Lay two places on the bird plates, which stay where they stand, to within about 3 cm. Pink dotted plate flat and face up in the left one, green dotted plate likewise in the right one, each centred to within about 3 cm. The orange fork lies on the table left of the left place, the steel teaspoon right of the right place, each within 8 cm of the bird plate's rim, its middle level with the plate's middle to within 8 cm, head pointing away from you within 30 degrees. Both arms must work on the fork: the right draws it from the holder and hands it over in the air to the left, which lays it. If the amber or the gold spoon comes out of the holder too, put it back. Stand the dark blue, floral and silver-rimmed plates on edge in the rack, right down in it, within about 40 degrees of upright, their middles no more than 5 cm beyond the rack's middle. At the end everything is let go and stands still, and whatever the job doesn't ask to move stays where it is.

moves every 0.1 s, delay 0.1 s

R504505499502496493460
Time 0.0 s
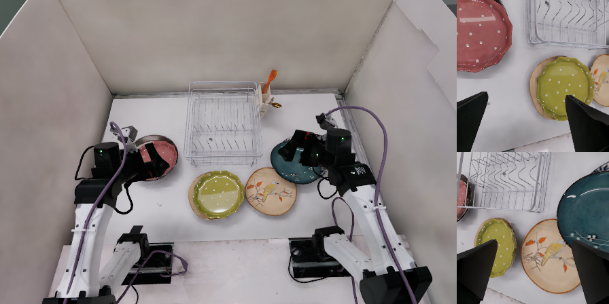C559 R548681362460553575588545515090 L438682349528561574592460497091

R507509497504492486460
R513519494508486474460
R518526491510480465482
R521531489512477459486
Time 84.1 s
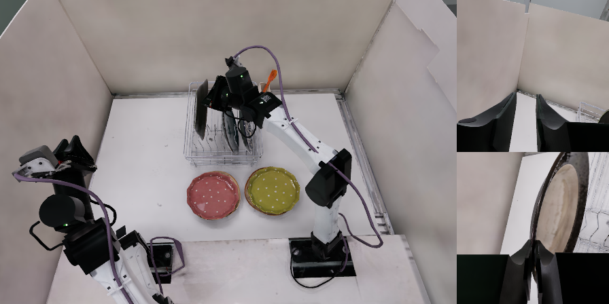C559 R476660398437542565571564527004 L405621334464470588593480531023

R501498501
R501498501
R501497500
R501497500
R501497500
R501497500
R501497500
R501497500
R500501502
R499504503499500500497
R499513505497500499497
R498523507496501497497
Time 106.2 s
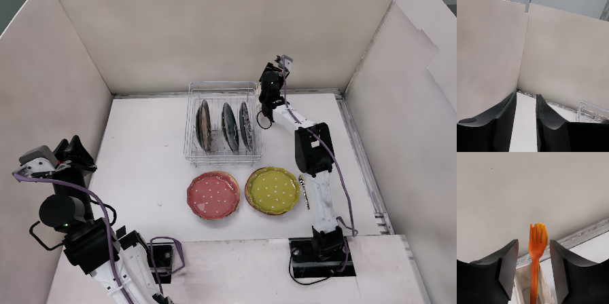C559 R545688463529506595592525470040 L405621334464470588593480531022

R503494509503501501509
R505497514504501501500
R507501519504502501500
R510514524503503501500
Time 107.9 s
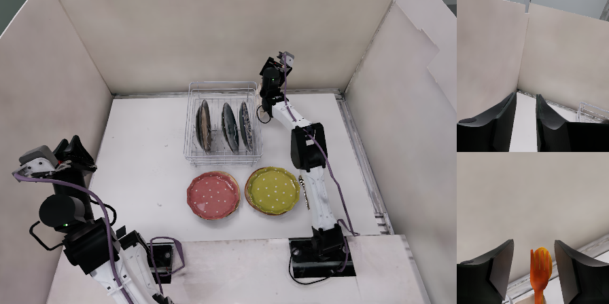C559 R548689473532501595591529469050 L405621334464470588593480531022

R501495500
R500493499
R500493499
R500493499
R500493499
R500494499
R500494499
R500494499
R500494499
R501492499
R502490499
R502490499
R502490499
R502490499
R502490499
R502490499
R501490499
R501490499
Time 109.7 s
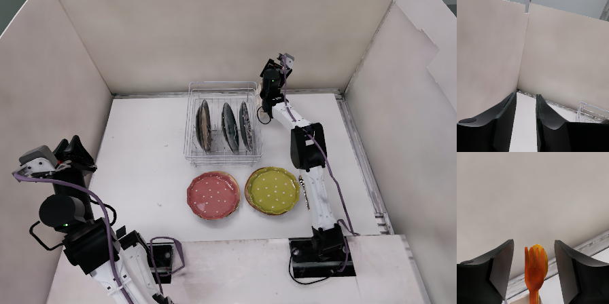C559 R549691473533501594590528468050 L405621334464470588593480531022

R500491499
R499493499
R499497500
hold
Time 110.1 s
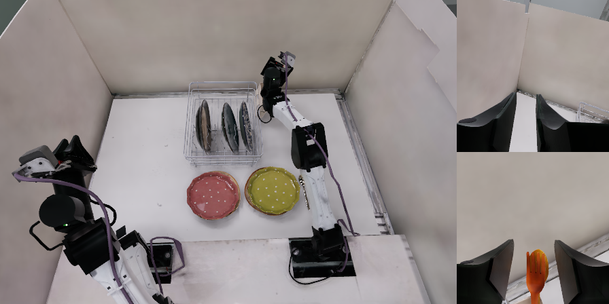C559 R550687473533500594590529468050 L405621334464470588593480531022

R499505500
R499505500
R499504500
R500504500
R500504500
R499504500
R500504500
R500504500
R500505500
R500506501
R499507501
R499508501
R499508501
R499507501
R499507501
R499508501
R499507501
R499507501
R499507501
R499507501
R499507501
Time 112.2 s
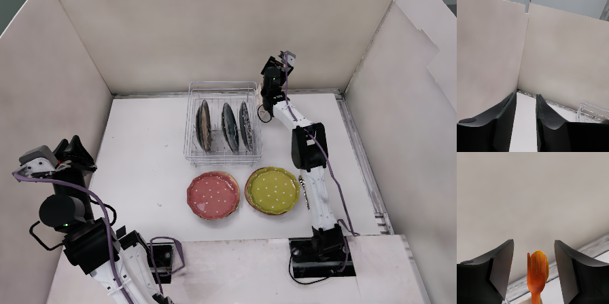C559 R550687473533500594590529468050 L405621334464470588593480531022

R499507501
R499508501
R499508501
R500508500
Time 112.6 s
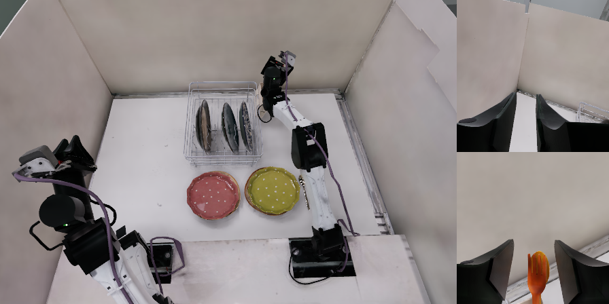C559 R550687473533499594590529468050 L405621334464470588593480531022

R500506500
R500504500
R500502500
R500502500
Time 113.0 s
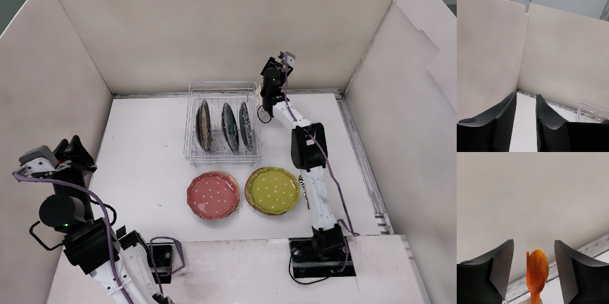C559 R550688473533500594590529468050 L405621334464470588593480531022

R500502500
hold
R500503500
R500505500498500500500
R500505500
R500504500
R500503500
R500502500
R500502500
R500502500
hold
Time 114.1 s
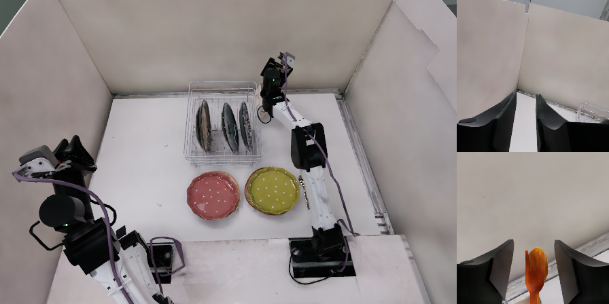C559 R550689473533501594590529468050 L405621334464470588593480531022

hold
hold
R500498500
R500496500
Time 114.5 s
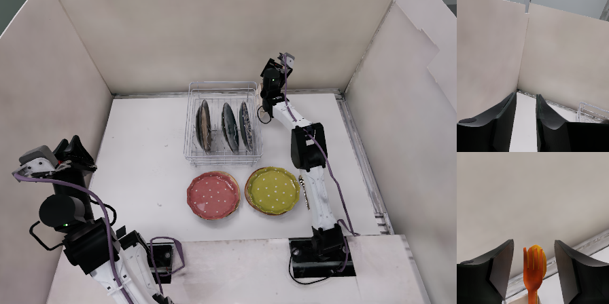C559 R550691473533502594590528467050 L405621334464470588593480531022

R500496500
R500496500
R500495500502500500482
R500495500502500500482
R500495500502500500487
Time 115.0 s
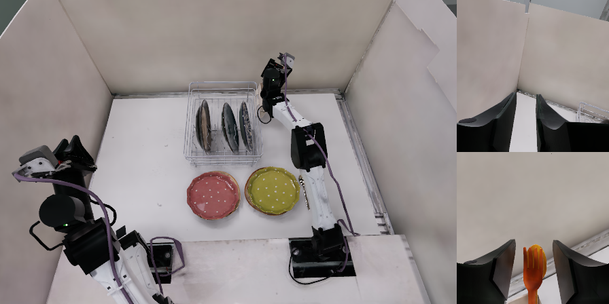C559 R550691473533502594590528467039 L405621334464470588593480531022

R500495500
R500495500
R500496500
R500497500
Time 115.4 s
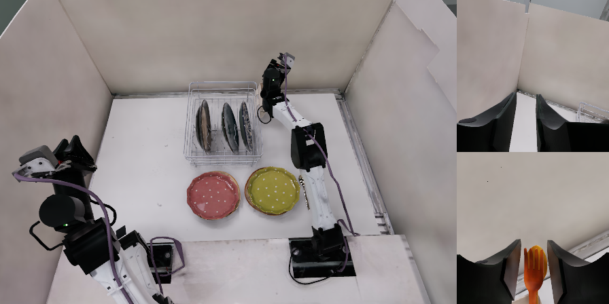C559 R550690473533502594590528468033 L405621334464470588593480531022

R500498500
hold
hold
hold
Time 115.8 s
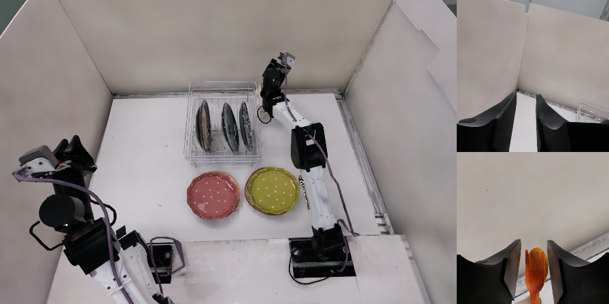C559 R550689473533501594590529468033 L405621334464470588593480531022

R500500500500500500468
R500500500500500500468
R500500500500500500479
R500500500500500500481
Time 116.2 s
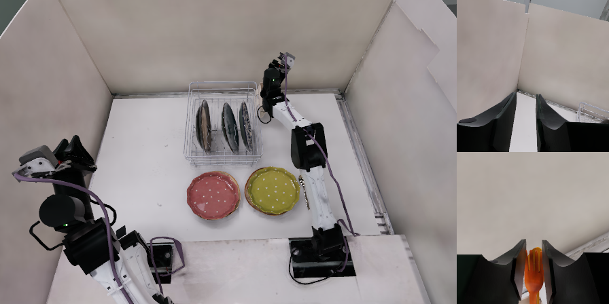C559 R550689473533501594590529468020 L405621334464470588593480531022

R500500500500500500481
R500500500500500500481
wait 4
R502496500 L505498507502505499518
R504492500501501500490 L510496514504509498518
R509481499503502500490 L522500532504520495513
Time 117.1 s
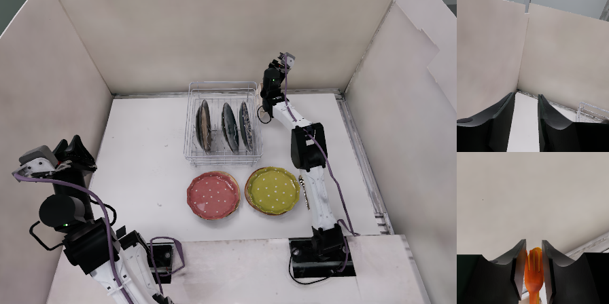C559 R550689473533501594590529468020 L406620334465470589593480530033

R515471499505502501490 L530507549503529493500
R520457498507503502490 L533517557501530491500
R524445497510503502490 L536522558500529490500
R528430495512504503490 L548521549501529491500
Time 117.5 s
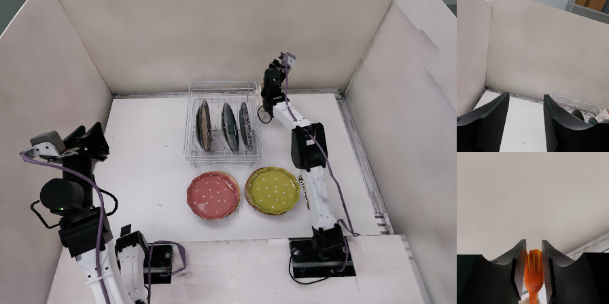C559 R551689473534500594590529467020 L413625348487472595596473505040

R529416492515504503490 L556517540503528492500
R526406488516504503490 L560516531504526493500
R523403485517503503490 L562518528504524493500
R514400479517501503490 L563520523504522492500
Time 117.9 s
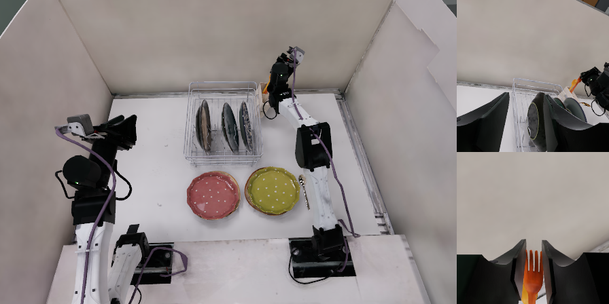C559 R558678473537495593588533466020 L431635362516476596591465476040

R507400473518498502490 L563521519503521492500
R495417455515492500490 L563522513503520492500
R484436439511486497490 L563520509503520492500
R473464424505480493490 L564520503503520492500
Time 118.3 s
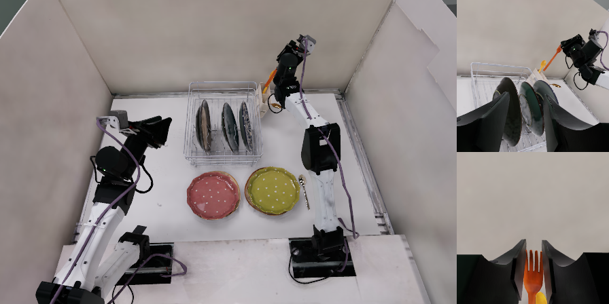C559 R560659465536485592588538471020 L452646369539479590580459456040

R464475418504476491490 L565520500503520492500
R455487415502473490490 L565521494503520492500
R452494414501472490490 L564521490503520492500
R453500415499472490490 L563520484503520491500
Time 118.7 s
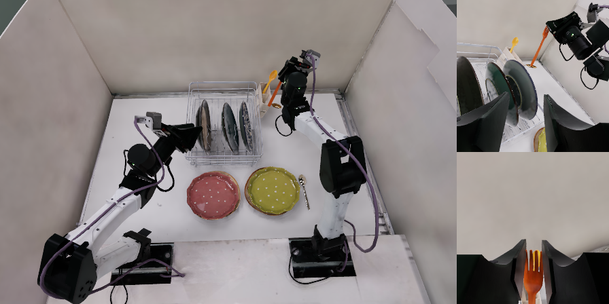C559 R553658441517487598594531488020 L474660372557483580567452442040

R456504415498472490490 L562521481502520491500
R458506416497473490490 L561522475501521492500
R459509416497473490490 L559522471501522492500
R461513418496475489490 L558521466501523492500
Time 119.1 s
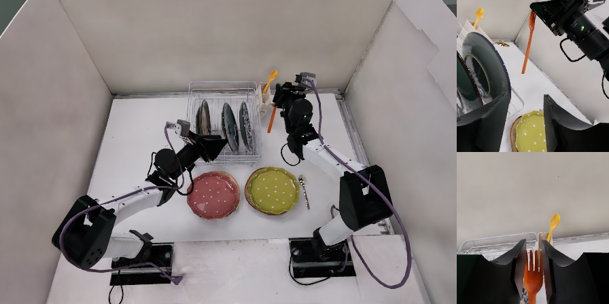C559 R542660415491489599597523511020 L494673368571484568552447433040

R463519419494475489490 L558522463501524492500
R467519428494478490490 L553522464500522493500
R471520435494481491490 L548518466500520493500
R479516453496486493490 L535510475500514494500
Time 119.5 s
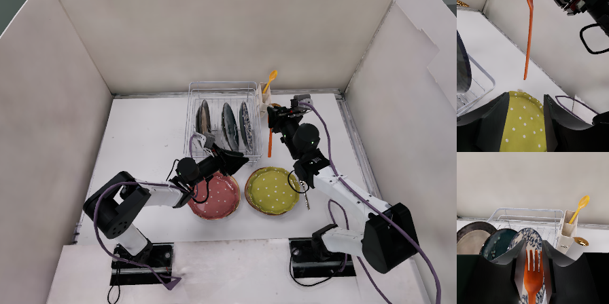C559 R531660390469491595593517533020 L512688359584488552536441428040

R484515467496490495490 L525503482501510495500
R492514483497494496490 L514492490503506495500
R495515491496496496490 L508486494504503495500
R496514495497497497490 L506483496504502495500
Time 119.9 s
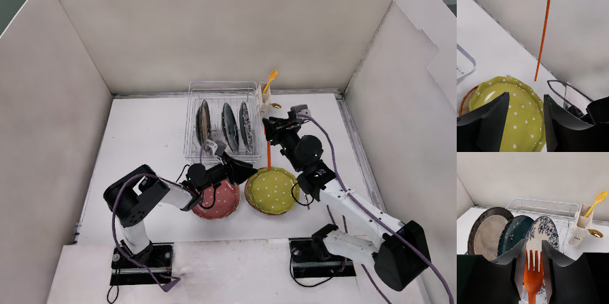C559 R527660381460492591590514541020 L518695355589489545530438427040

R497512495497498497490 L505483496504502496500
R497510496498498498490 L505484496504502496500
R497510496498498498490 L505484497504502496500
R497508496498498498490 L504486497503502496500
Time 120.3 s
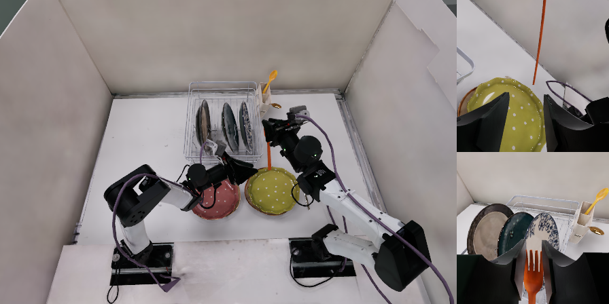C559 R527662380459494591590514541020 L519694354589488545529439426040

R498505497 L503489498502502497500
R499501498 L501494498
L500497498
hold
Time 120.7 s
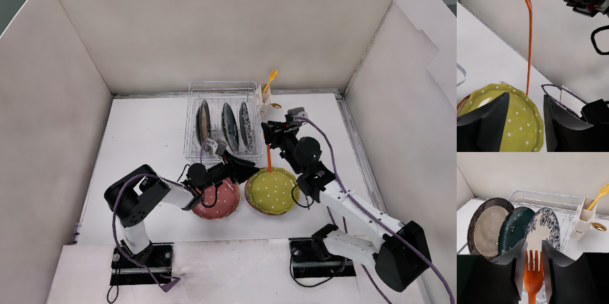C559 R526664380458496591590513542020 L520691354589484543526440424040

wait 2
L504494503501500499500
L508490505502500498500
L516487509503500497500
L521490512503501497500
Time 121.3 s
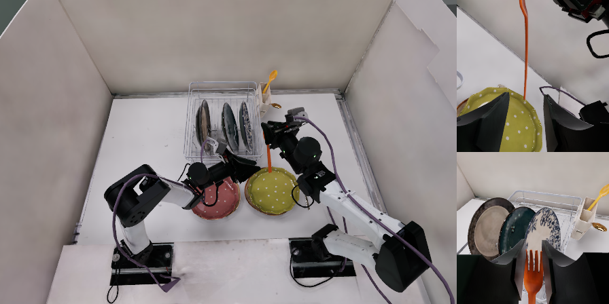C559 R526664379458496590590513543020 L521688354589482542524441423040

L524498513502501498500
L525506514500501500500
L522509512500501501500
L520507511500501500500
